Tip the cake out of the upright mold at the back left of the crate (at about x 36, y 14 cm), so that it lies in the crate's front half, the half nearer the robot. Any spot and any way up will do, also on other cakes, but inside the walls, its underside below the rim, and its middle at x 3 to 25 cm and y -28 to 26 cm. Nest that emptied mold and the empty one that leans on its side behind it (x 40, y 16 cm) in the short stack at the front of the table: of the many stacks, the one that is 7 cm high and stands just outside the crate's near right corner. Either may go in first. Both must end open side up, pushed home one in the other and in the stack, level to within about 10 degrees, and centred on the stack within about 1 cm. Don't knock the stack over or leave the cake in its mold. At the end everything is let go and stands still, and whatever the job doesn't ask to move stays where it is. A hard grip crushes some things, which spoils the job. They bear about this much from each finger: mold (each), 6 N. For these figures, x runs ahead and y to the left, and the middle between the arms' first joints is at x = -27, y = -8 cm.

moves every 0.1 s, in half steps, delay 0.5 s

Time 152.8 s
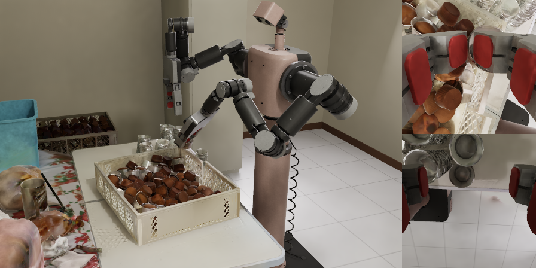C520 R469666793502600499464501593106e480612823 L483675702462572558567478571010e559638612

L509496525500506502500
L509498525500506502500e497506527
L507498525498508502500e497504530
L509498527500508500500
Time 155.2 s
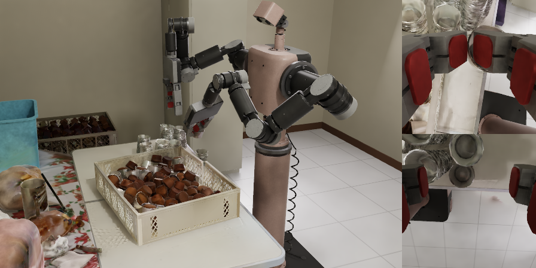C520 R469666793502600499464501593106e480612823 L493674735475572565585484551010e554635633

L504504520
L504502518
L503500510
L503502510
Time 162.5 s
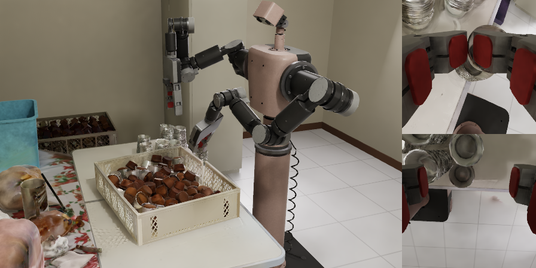C520 R469666793502600499464501593106e480612823 L497700751478575563573470562010e561644647

L500492502
L501480494
L503468490
L499448476
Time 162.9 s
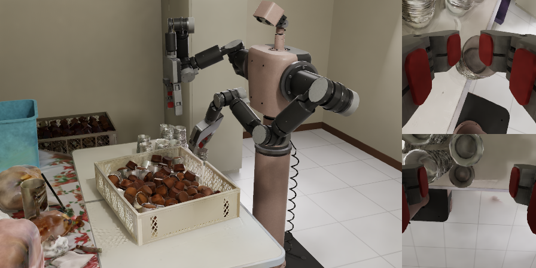C520 R469666793502600499464501593106e480612823 L498700751478575563573470562026e561645647

L496434464
L488426449
L481418438
L483444454500498502540
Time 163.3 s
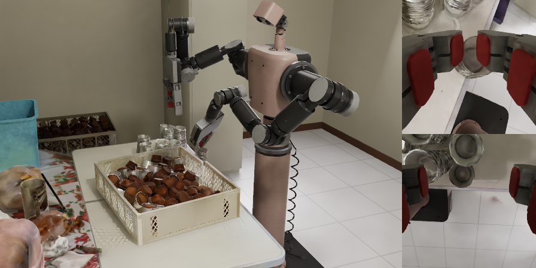C520 R469666793502600499464501593106e480612823 L498697750478575563573470561023e561644646

L489476473500498502540e486482465
L493488477500498500519e488482463
L493490473498498500507
L493486477
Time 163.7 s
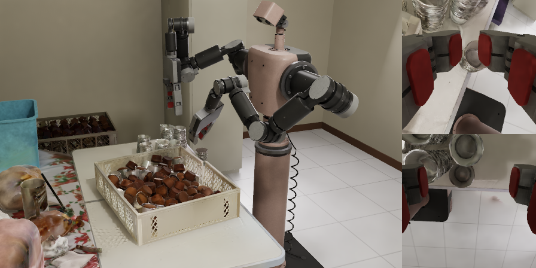C520 R469666793502600499464501593106e480612823 L497683741479575563573469561026e557639642

L491486477
L491486477
L494490485500498502500e496490478
L494496483e497492474
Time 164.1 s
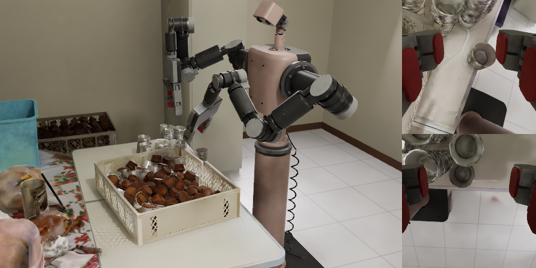C520 R469666793502600499464501593106e480612823 L495677734477575562572470562072e554635636

L495500474496498502500
L493498473
L491500473498498500500
L491500473500496500500
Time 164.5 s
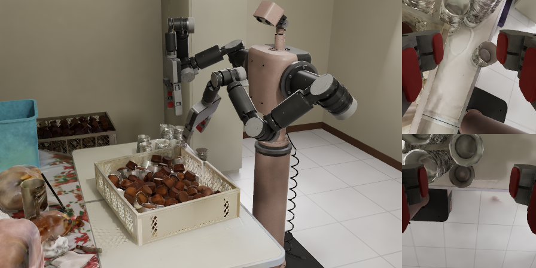C520 R469666793502600499464501593106e480612823 L493674730477575562572470563073e553634633

L493498473
L493498473498496502500
L491500475
L491500477
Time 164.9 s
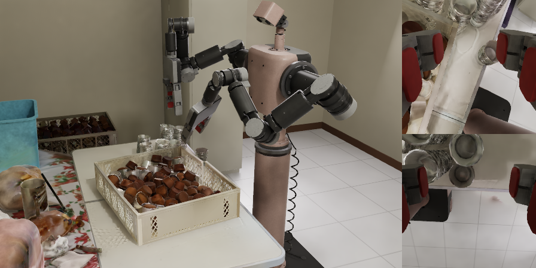C520 R469666793502600499464501593106e480612823 L492674725475575561571472564074e553633629

L493500475498498502500
L493500473498496502500
L491500473
L491502473500496500500
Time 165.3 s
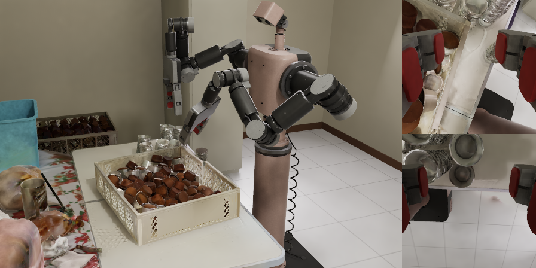C520 R469666793502600499464501593106e480612823 L490673719472575560570473566071e553633626

L491500473
L493500473498498502500
L493500473498496502500
L493500475
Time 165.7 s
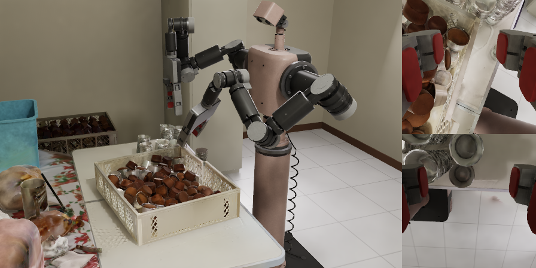C520 R469666793502600499464501593106e480612823 L489674713471576558569475568072e554634623

L491500475498498502500
L491500473498496502500
L493502473e506508495
L493502475498498500500e504506498
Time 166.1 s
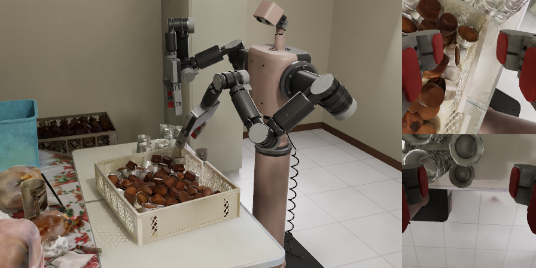C520 R469666793502600499464501593106e480612823 L487674707469576557568475569074e555635620

L491500475498496500500
L491498473
L491500473500496502500
L491500473
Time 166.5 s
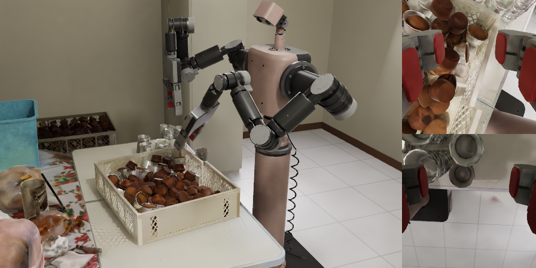C520 R469666793502600499464501593106e480612823 L485674702467576556566477571071e556635617

L493502473498498502500
L493500473498496502500
L493500475
L491500475498498500500
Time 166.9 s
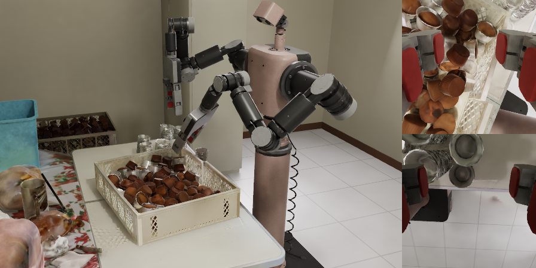C520 R469666793502600499464501593106e480612823 L484674696465576554565478573071e557636615

L491500473498496500500
L493500473
L493500473498498502500
L491500473498496502500
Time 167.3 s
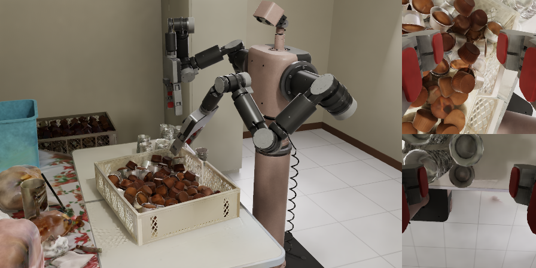C520 R469666793502600499464501593106e480612823 L482674690463576553564480574074e558636612

L493502475
L493502475498498502500
L493502473
L493502473500496500500
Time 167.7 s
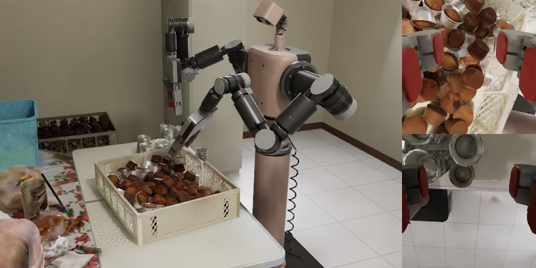C520 R469666793502600499464501593106e480612823 L481675685461577551562480576073e559636610

L493502473500496500500
L493502473498498502500
L493500473498496502500
L493502475
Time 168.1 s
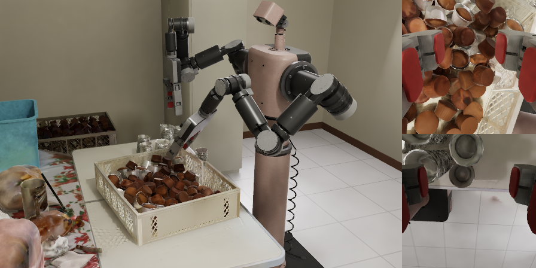C520 R469666793502600499464501593106e480612823 L479674679459577549561483577072e560636607

L493504475498498502500
L495504472
L495504472500496500500
L495502472
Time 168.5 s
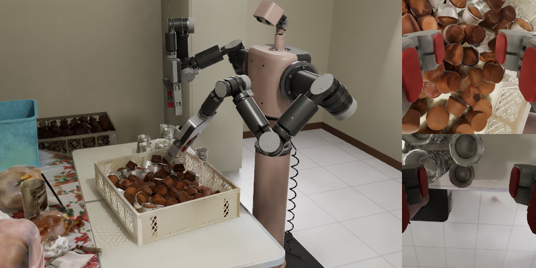C520 R469666793502600499464501593106e480612823 L477675673457577548559484579071e561637605

L495504474498498502500
L493504473
L495504472498496500500
L495502472
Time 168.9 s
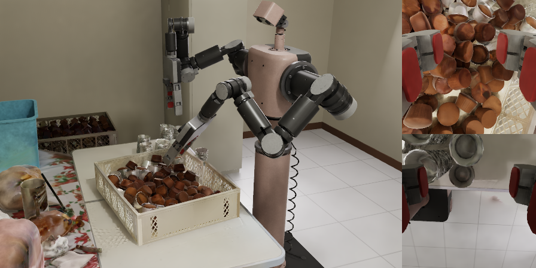C520 R469666793502600499464501593106e480612823 L476676667456577546558485580073e563637602

L495504474500498502500
L495504472500496502500
L495506472
L495504474498498502500
